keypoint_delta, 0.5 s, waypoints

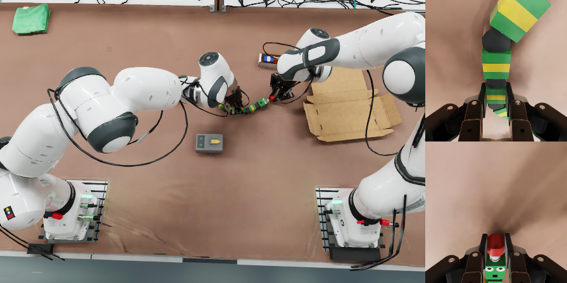R 263 1070 606, -25 96 -14, 48 0 -88, 24. L 114 1071 546, 37 93 -5, 13 0 99, 25. Camera 1094, -1 94 35, 100 1 0

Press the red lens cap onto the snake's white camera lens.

R500502503510500477487500520 L500500500497500475503501524
